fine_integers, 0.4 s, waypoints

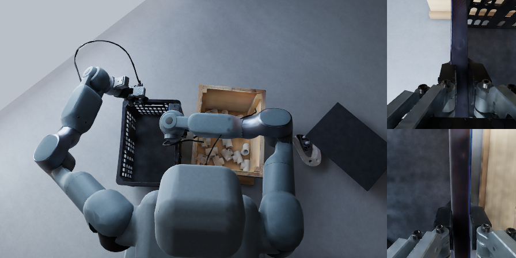R 395 105 252, 13 0 -99, 2 -100 0, 14. L 545 240 269, 4 -58 -81, -100 -1 -4, 11. Camera -13 6 1585, 32 2 -95, 5 -100 -1
39479,10518,25171,-31309,-247,-2074,1422,54507,24035,26856,18799,-18771,6502,1072

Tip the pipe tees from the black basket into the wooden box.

38219,10899,21613,-31223,-280,-2033,0,53329,24355,22533,18860,-18639,6264,0
